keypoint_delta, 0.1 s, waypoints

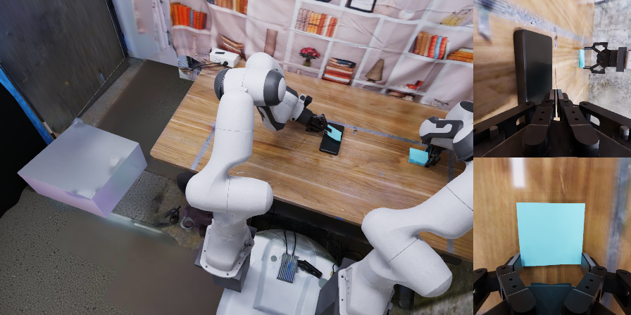R 829 1236 831, 0 100 0, 33 0 94, 73. L 402 1193 948, 86 42 -30, 40 -91 -13, 2. Camera 1249, 0 83 56, 100 0 0

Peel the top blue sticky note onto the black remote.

R499501499497500489504499512 L499502500507484499497508501
